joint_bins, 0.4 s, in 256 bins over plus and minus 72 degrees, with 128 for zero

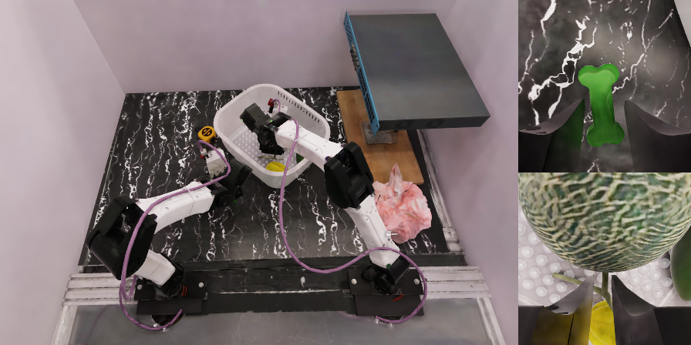R joints 42 136 119 -52 30 48, 437 -7 61, 56 -17 -81, -23 -97 4, 16. L joints -41 85 45 -23 -32 -53, 281 152 61, 65 15 -75, 31 -95 9, 38. Camera -173 38 957, 50 1 -87, -2 -100 -2

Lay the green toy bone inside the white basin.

128 128 128 128 128 128 50 128 128 128 128 128 128 0
